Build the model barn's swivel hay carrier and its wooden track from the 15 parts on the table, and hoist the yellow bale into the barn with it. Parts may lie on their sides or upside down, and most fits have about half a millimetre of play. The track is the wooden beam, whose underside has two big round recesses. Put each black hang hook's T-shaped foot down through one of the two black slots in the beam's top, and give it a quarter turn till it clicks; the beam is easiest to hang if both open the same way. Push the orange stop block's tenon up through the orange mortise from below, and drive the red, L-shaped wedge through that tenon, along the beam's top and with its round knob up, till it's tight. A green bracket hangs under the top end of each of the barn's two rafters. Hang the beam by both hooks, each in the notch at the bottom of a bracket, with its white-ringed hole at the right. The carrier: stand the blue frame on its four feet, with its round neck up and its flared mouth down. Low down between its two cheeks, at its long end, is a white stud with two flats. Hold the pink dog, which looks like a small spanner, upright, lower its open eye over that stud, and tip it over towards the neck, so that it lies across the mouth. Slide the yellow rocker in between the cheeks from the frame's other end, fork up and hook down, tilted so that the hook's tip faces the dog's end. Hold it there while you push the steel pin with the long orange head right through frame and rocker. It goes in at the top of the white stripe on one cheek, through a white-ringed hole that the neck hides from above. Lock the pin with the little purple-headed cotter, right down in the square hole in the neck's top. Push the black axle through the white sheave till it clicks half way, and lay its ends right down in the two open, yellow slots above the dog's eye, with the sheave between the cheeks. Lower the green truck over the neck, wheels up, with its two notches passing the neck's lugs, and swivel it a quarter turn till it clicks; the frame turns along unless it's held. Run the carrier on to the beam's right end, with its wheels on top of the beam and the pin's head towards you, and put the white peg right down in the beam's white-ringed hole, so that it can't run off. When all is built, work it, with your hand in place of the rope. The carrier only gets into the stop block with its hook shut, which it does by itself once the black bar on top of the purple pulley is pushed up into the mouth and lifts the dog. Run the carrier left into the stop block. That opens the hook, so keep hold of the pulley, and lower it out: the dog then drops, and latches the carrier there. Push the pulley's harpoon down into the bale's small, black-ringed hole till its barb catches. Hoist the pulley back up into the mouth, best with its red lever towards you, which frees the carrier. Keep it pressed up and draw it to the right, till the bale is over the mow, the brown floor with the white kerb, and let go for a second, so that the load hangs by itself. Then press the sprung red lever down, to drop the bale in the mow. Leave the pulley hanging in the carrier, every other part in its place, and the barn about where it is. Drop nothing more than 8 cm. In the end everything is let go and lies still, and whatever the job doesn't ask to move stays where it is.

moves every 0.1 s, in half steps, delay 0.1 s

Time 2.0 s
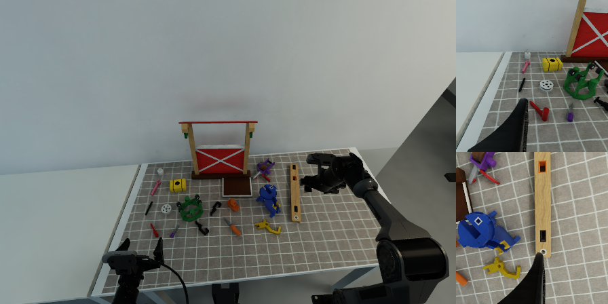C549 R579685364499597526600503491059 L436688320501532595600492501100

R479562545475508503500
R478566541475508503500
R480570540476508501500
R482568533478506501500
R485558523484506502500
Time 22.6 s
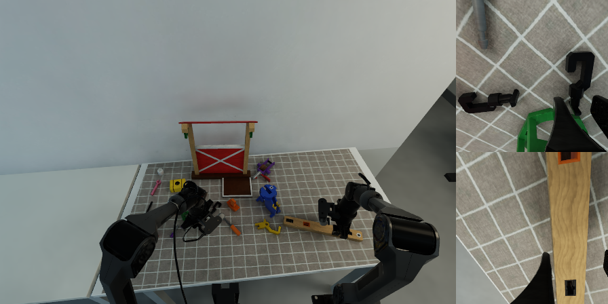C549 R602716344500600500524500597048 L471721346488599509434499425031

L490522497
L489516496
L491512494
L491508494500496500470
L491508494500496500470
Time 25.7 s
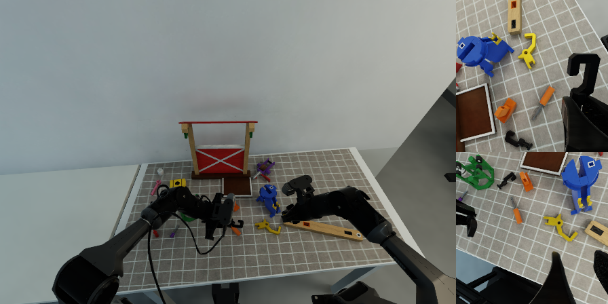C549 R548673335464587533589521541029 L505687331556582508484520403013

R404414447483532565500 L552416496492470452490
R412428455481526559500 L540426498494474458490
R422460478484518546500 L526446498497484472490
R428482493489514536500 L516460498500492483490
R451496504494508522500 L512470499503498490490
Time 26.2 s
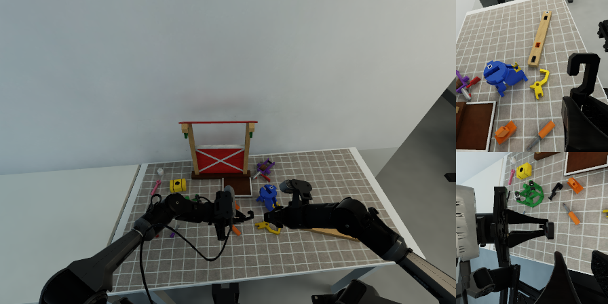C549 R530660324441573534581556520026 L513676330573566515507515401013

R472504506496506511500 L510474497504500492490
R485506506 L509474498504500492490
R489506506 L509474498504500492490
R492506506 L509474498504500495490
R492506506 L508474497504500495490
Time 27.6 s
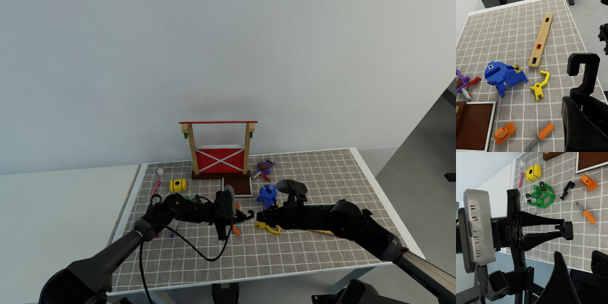C549 R525659324437570534577562516026 L514676330574566516508514401013

R495506506 L508474497505502494490
R496506505 L508474497505502494490
R495506504 L508474497504502495490
R495506504 L508474497504500495490
R495504504 L508474497505500494490
R496504505 L508474497505502494490
R496504505 L509474498505502494490
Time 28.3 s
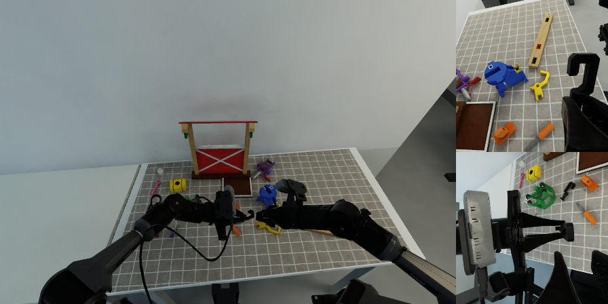C549 R525659324437570534577562516026 L514676330574566516509514401013

R496504505 L509476498505502494490
R496504505 L508476497505502494490
R495504504 L508476497505502494490
R497504502 L509476498504502495490
L509476498504500495490
L509474498504500495490
L509474498505502494490
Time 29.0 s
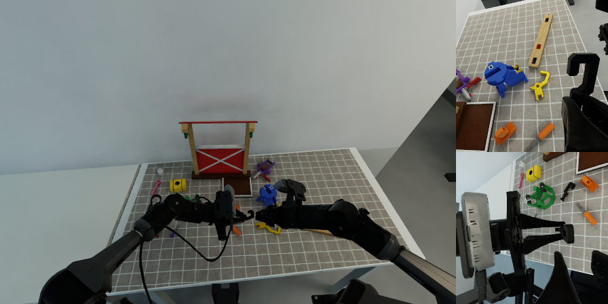C549 R525660325437570534577562515026 L514676330574566516508514401013

L509474498505502494490
L509474498505502494490
L507474500505502494490
L507474500505502494490
R490516510 L509474498505502494490
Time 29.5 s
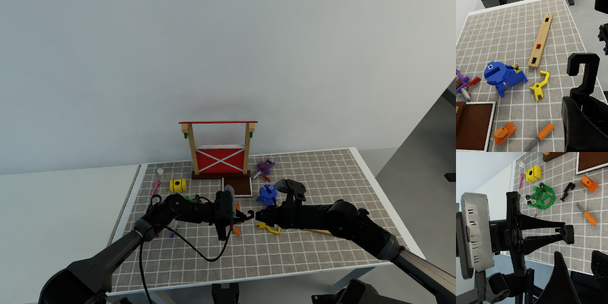C549 R525660325437570534577562515026 L514676330574566516508514401013

R480530517498498501500 L509474498505502494490
R482528516 L509474498504500495490
R481526514 L507474500504500495490
R482520513 L507474500505500494490
R483520515498500504500 L509474498505502494490
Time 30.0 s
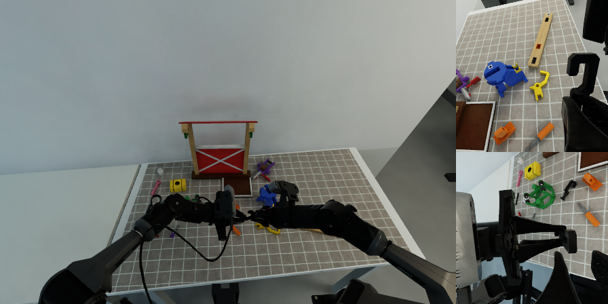C549 R521665327437570533577562516026 L514676330574566516508514401013

R487516509 L509474498505502494490
R489512506 L507474500505502494490
R489510506 L509474498505502494490
R488510504 L509474498505502494490
R492506503 L509474498505502494490
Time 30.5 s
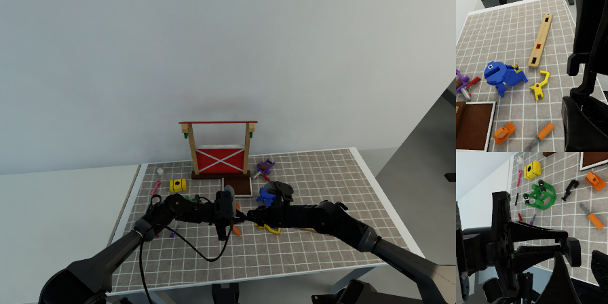C549 R519669329436570532576563516026 L514676330574566516508514401013

R491506502 L507474500505500494490
R490508503 L509474498505500494490
R490506503 L509474498505500494490
R494504502 L509474498505502494490
L509474498505502494490
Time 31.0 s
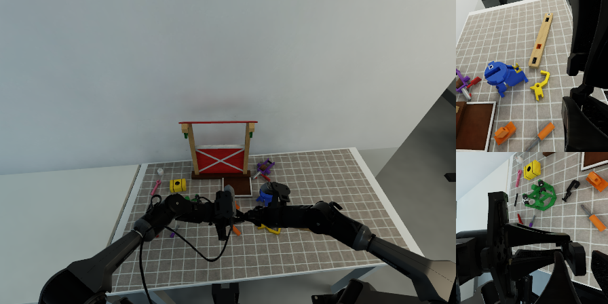C549 R517671330436570532577562516026 L514676330574566516508515401013

R499498498498498501475 L508474497505502494490
R499498498498498501475 L508474497504502495490
R499498498498498501489 L508474497504502495490
R500500497498500501494 L509474498502502493490
R500500497500500500494 L509474498505502494490
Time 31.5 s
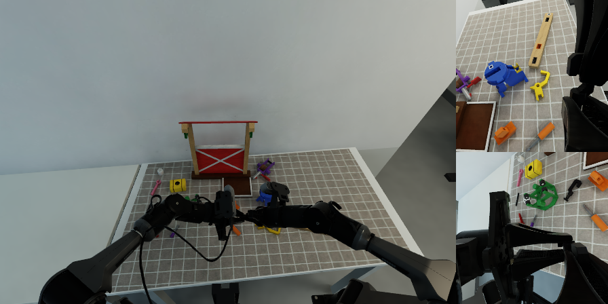C549 R517670330435569532576563516008 L514676330574566516508515401013

R502500499500500500494 L509474498505502494490
L509474498505502494490
L508474497502502493490
L508474497502502493490
L508474497502502493490
L509474498505502494490
L509474498505502494490
L509476498504500495490
L509476498504500495490
L509476498504502495490
L508476497504502495490
L508476497504502495490
L509476498505502494490
L509476498505502494490
L507476500504500495490
L508476497502500493490
L508476497502500493490
L508476497504502495490
L506476498504502495490
L506476498504502495490
L507476500504500495490
L507476500504500495490
L507476500504500495490
L508476497502502493490
L508476497504502495490
L507476500504500495490
L507476500504500495514
L507476500504500495512
L489464496504502495509
R497494502 L471452494505502496500
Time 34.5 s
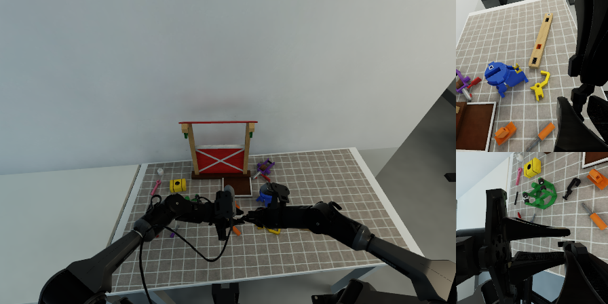C549 R517671329436570531576563516008 L514676330574566516508515401023

R497494502 L461444491505502496500
R498494504 L460446490
R498494504 L476460491
R498494504 L490472493
R522514523496506488494 L499480496
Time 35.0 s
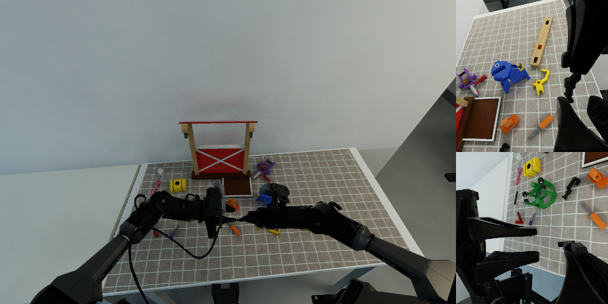C549 R517671329436570531576563516008 L507670329574565517508516402023

R545536541494512475494 L502480499
R581558559488520460494 L502480499
R603572568486528451494 L502480499
R620576568482532446494 L502482499
R627576568484534445494 L502482499
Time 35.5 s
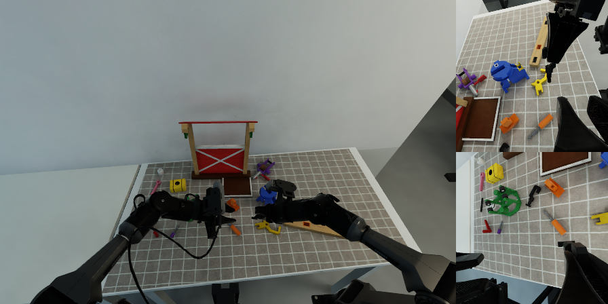C549 R531681337457585531590544505008 L507669329574565516508516402023

R630576561484536447494 L502482499
R629578554486536451494 L503480498
R610578545490532460494 L503482498
R591578540493526468494 L503484498
R560574528496518478494 L502486499
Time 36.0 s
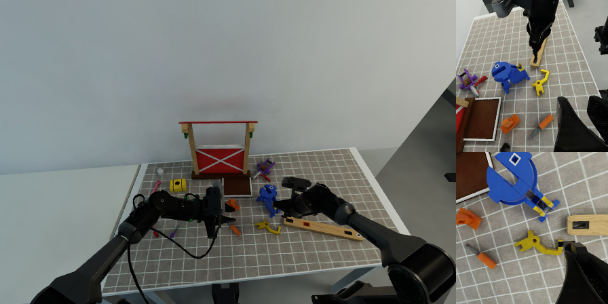C549 R556697347496596527598509482008 L507669329574565517508516402023

R535568521499512486494 L502486499
R516544515501506494494 L502486499
R506522511 L502488499
R500508510 L502488499
R499504508 L502490499
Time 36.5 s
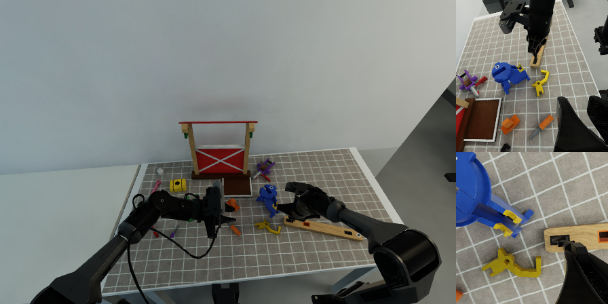C549 R563707349506597525597500477008 L507668329575564517508516402023

R499504506 L503492500
R499502506 L503492500
R499502506 L502492499
R500502507 L502492499
R499502506 L502494499
R499502506 L502492499
R499502506 L502494499
R499502506 L502494499
R499504506 L502492499
R499502506 L502494499
R499502506 L502492499
L502492499
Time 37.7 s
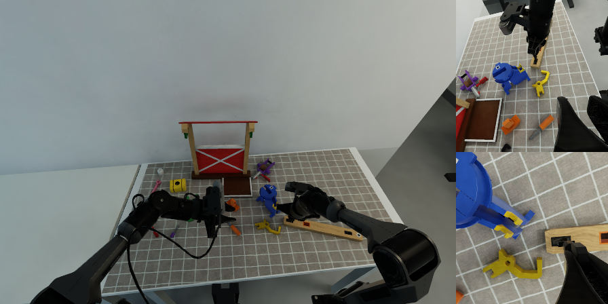C549 R563707349505597525597501476008 L507668329575564517508517402023

L502494499
L502494499
L502494499
L502494499
L502494499
L502494499
L502494499
L502496499
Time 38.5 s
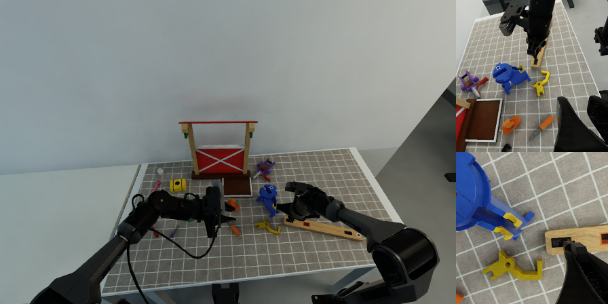C549 R563708349506597525597501476008 L507668329575564517508517402023

hold
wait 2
R494498499504498502494
R490498500507496502494
R490498500505496504494
R494500495
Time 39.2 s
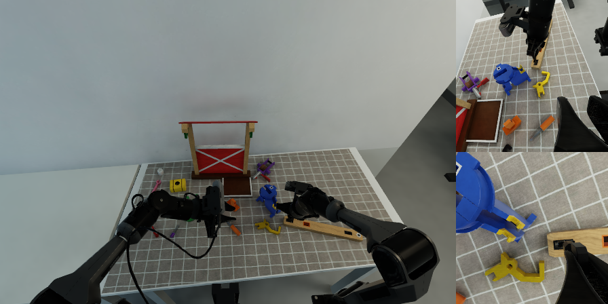C549 R562708350505596527597502476008 L507667329575564517508517402023

R497500492
R498500491
R498500491
R498500491
R498500491
R498498491
R498498494
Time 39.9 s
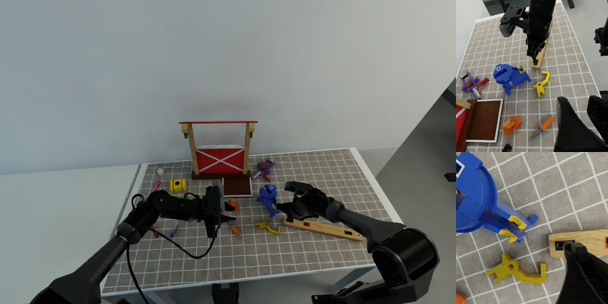C549 R562708350504596528597503476008 L507667329575564517508517402023

R496498495
R496498495
R498498497
R499500496
R499500496
R499500496
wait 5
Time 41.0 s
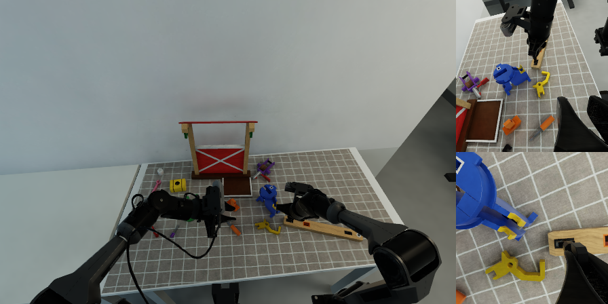C549 R562708350504596528597503477008 L507667329575564517508517402023

hold
R497506500
R496510498497500500494
R496510498
R499514498
R502518499
R503518500
R503516500
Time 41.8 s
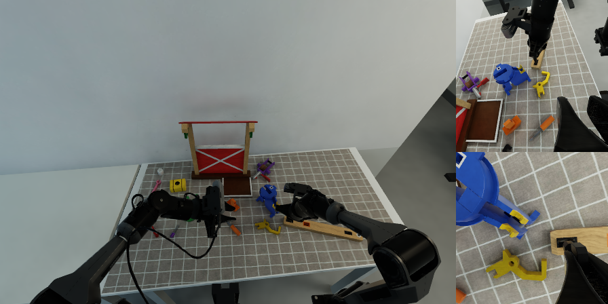C549 R561709349503596528598503478008 L507667329575564517508517402023

R503510500
R502508499
R506510498
R510512500
R505510504
R500508507
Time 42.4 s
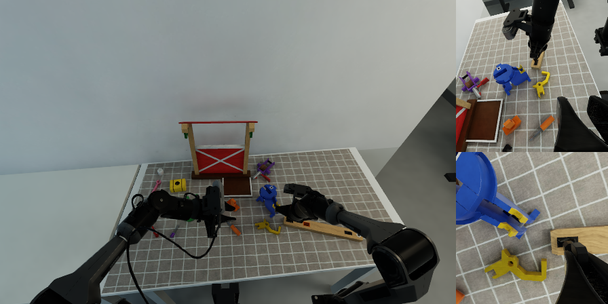C549 R561709349503596528598503478008 L507667329575564517508517402023

R501512504
R500516500
R501522502
R503526500
R503530500
R501534502
R503530500
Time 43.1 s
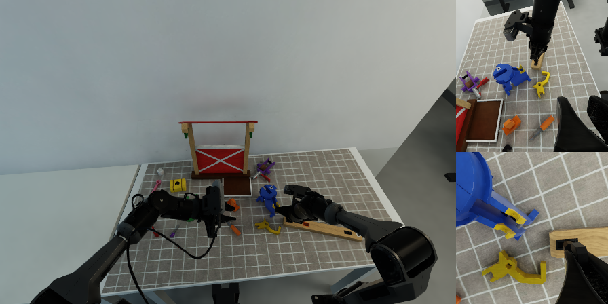C549 R561712349503596528597503478008 L507667329575564517508517402023

R504526502
R504520502
R506516501
R506512501
R504512499
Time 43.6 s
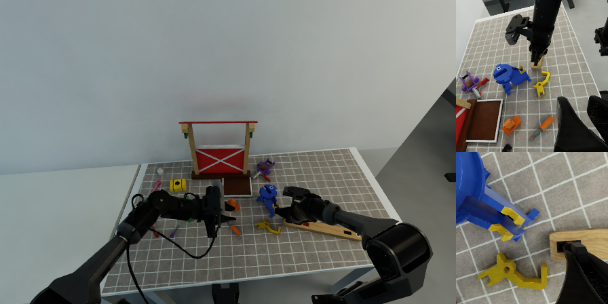C549 R561714349503596528597504478008 L507667329575564517508517402023

R504512499
R506510501
R506510501
R504510499
R504510499
R504510499
R506510501
R506510501
R506510501
R504510499
R504510499
R503510500
R503510500
R504510499
R504510499
R503510500
R503510500
R503510500
R504510499
R504510499
R504504499499488498494
R506500501499476498494
R506500501500460497494
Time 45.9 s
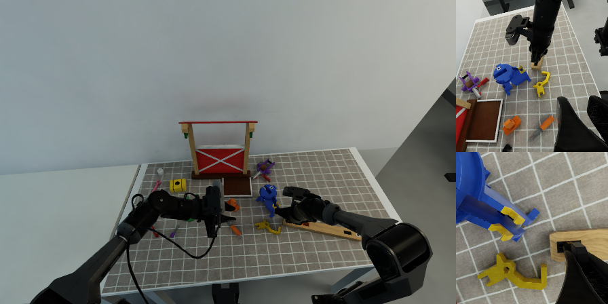C549 R561714349502596528598503481008 L507667329575564517508517402023

R506502501500452497494
R506500501502446496494
R507500502502442496494
R507502502500442497494
R508502501500440497494
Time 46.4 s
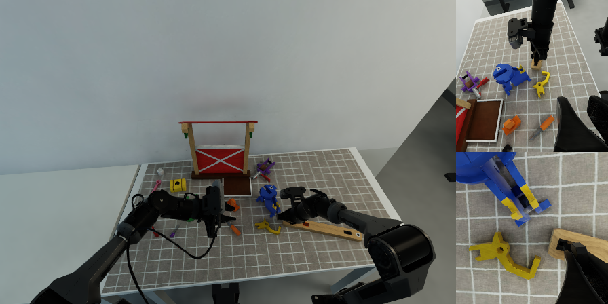C549 R562714350494596527599502515008 L507667329575564517508517402023

R507502502500438497494
R506502501500436497494
R506502501499436496494
R506502501498434497494
R504502502498432497494
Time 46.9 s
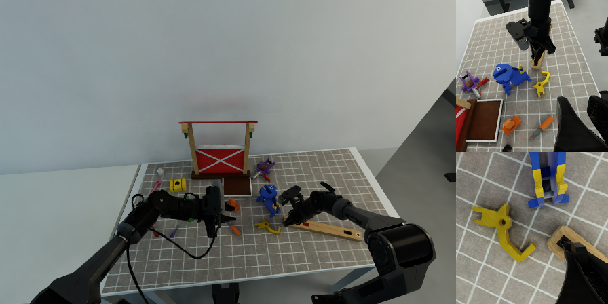C549 R562714350484596522583501555008 L507667329575564517508517402023

R506502501498432497494
R504502502499432498494
R504502502499432498494
R504502502499436498494
R503502500499442498494
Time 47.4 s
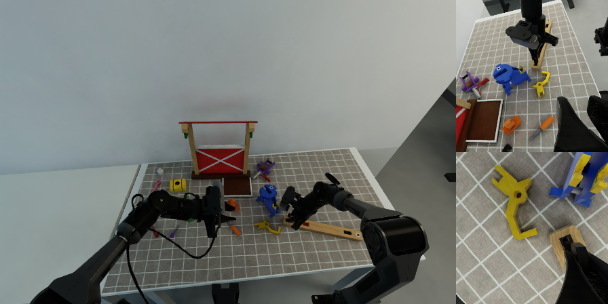C549 R563714351476596512549501587008 L507667329575564517508517402023

R506502501499452498494
R506502501499460498494
R506502501499474498494
R506502501499486498494
R504502499
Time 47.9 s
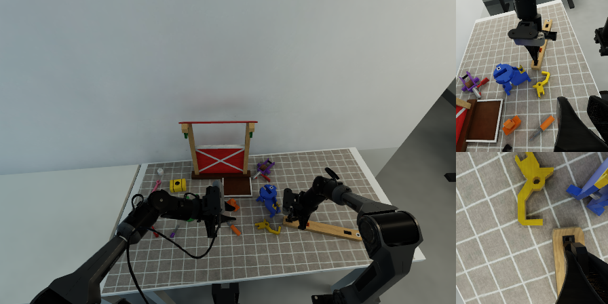C549 R563714352474596506523500597008 L507667329575564517508517402023

R506502501
R506502501
R504502502
R504502502
R506502501
R506502501
R504502502
R504502502
R506502501
R506502501
R504502502
R504502502
R504502502
R504502502
R504502502
R504502502
R504502499
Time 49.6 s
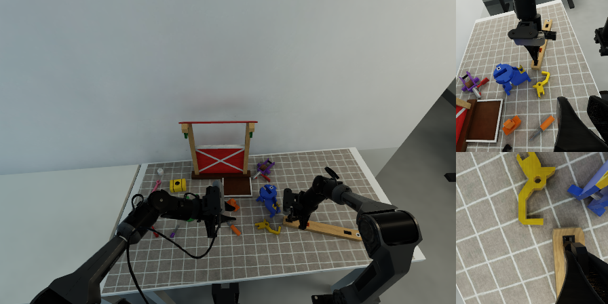C549 R563714352474596505522501598008 L507667329575564517508517402023

R504502499
R504502499
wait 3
R503502500500502500514 L498516511488494507500
R503502500500502500511 L498534521475488516500
R506482498500502500507 L491554539462476526500
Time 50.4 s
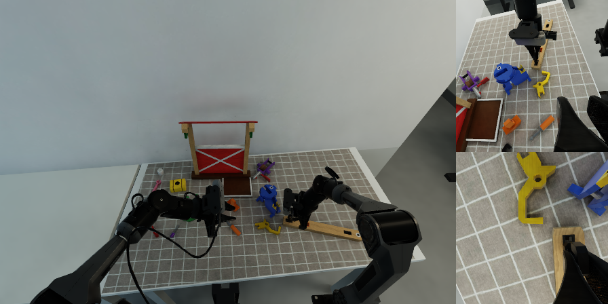C549 R563715352474597504521501598014 L507667330574565517510515402023

R505460496 L483574547453470534500
R504446495 L474582556451462538507
R504438495 L470582560451458541507
R498454494 L463582565456452542507
R495468496 L460582567462448543500
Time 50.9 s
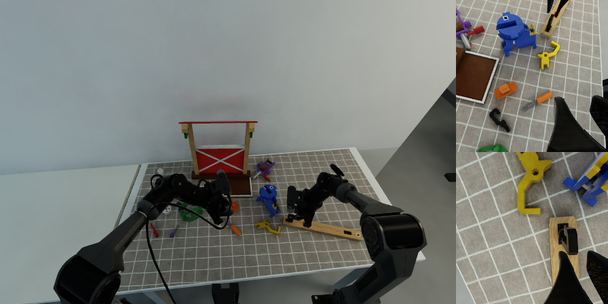C549 R566710352475597505521501598018 L503679340554583510532490406030

R492480496 L457582569469444543505
R490482497 L453584572475442543500
R492482499 L453586572481442541506
R492482499 L455588573484442539505
R490482497 L463590567492448533500
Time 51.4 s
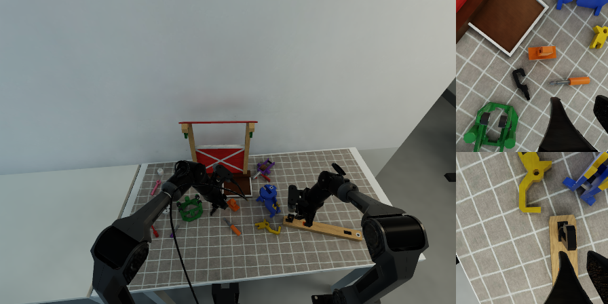C549 R567709352476597504521501598018 L495694355525596508569488429038

R490482497 L469590563496456528500
R490482497 L482586546498470521500
R490482497 L492578536499482513500
R490482497 L498552521502492506500
R492486499 L502528513
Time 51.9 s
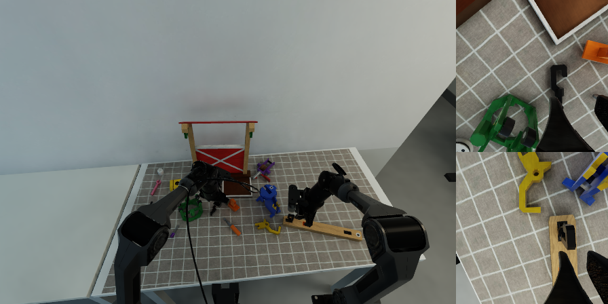C549 R567708352475597505521501598018 L489710365507599507586497449040

R493492500 L503514508
R494496499 L501512504
R494496499 L501514502
R494496499 L501514502
R494498499 L501514502
R494498499 L500514503
R496498501 L500514503
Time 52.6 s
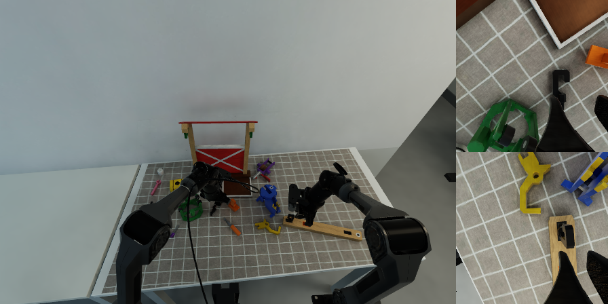C549 R566707352475597505522500598018 L490711366508599508587498450040

R494498499 L500512500
R494498499 L499512498
R496498501 L499512498
R494498499 L499512498
R494498499 L499512498
R494498499 L499512498
R494498499 L499510498
R494498499 L500508500
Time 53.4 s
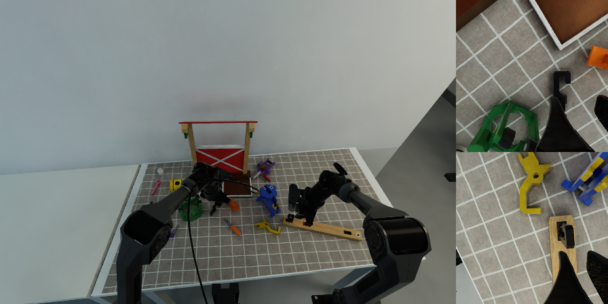C549 R566707352475597505522500598018 L490712366507599509586498450040

R496498501 L500504500
R496498501
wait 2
L502518503
L502532506
L503540508
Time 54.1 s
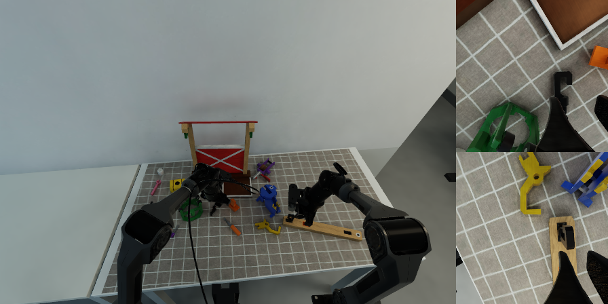C549 R566707352475597505522500598018 L490714366507599509586499449040

L502532506
L502524506
L502520506501498502500
L502518506
L502518503
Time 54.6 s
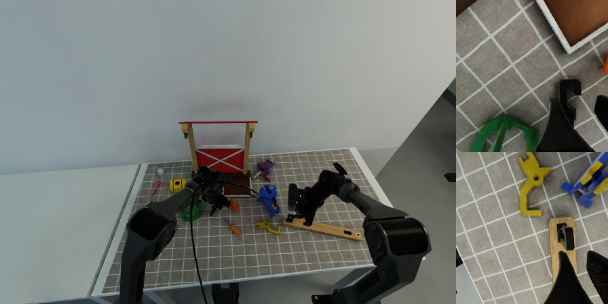C549 R566707352475597505522500598018 L491720367506599509586499450040

L501516502
L501516502
L500516503
L501510502
L501504502
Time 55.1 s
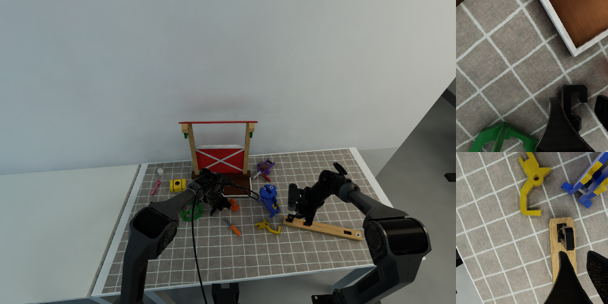C549 R566707352475597505522500598018 L491724367506599509587499450040

hold
hold
hold
L501500502502500499461
L501500502502500499461
L500500500500500500475
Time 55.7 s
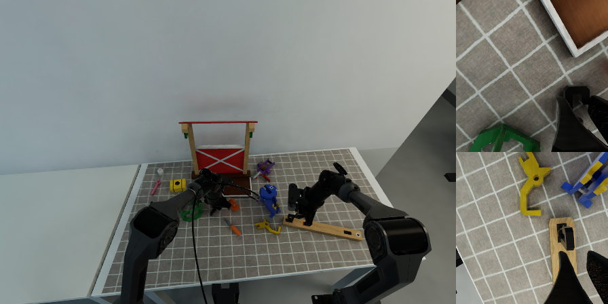C549 R566707352475597505522500598018 L491724368506599509587499450025

L498500501500500500478
L500500500500500500478
L500500500500500500478
R478478494500512510500 L498470501
R456454488500522517500 L500442503
R436422480500534530500 L505412504510506497490
R425404476500542537500 L510388507521512495490
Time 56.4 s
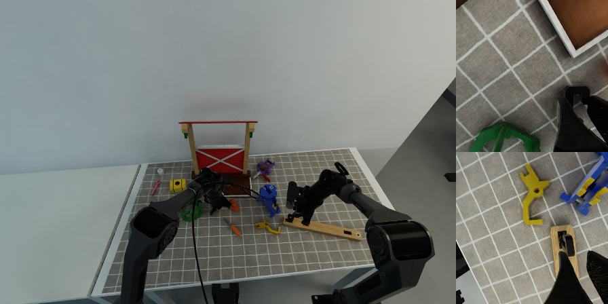C549 R562702351470595508529501596018 L491722367505600508587500450024

R421392471497546547500 L523378515542522489490
R418388466495546551500 L533382518556530488490
R418388463493542555505 L542396516567536486490
R417390465492540556505 L547404513570540483490
R420398469490536557500 L550406503570542483490
